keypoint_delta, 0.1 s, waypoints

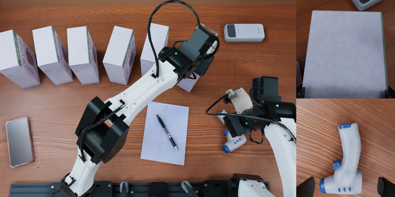R 282 803 186, -7 99 16, 91 0 42, 69. L 157 745 392, 35 78 52, 84 -1 -55, 62. Camera 911, -1 95 31, 100 1 0

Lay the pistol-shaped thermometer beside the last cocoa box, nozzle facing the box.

R499500501497500497506499500 L501506502461504521532503475
